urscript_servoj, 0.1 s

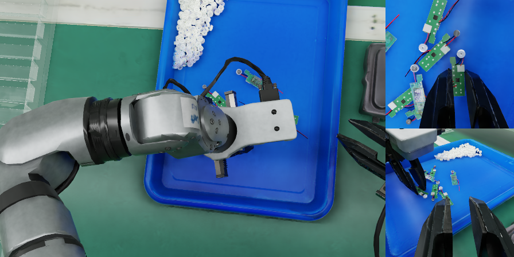R joints -27 -42 28 5 36 2 48, 289 -45 84, 28 92 -28, 95 -30 -2, 18. L joints -57 54 -53 -20 -68 74 5, 248 72 15, 20 -33 -92, -87 -49 -1, 12. Camera 143 50 711, 13 14 -98, 36 -93 -8
servoj([-0.4761, -0.7404, 0.4871, 0.0913, 0.6308, 0.0363, 0.8441]) # right
rq_move(198) # right
servoj([-0.9974, 0.9412, -0.9228, -0.3554, -1.1824, 1.2887, 0.0796]) # left
rq_move(215) # left

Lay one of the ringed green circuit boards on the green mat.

rq_move(201) # right
servoj([-1.0199, 0.9510, -0.8872, -0.3785, -1.2481, 1.3497, 0.0867]) # left
rq_move(249) # left
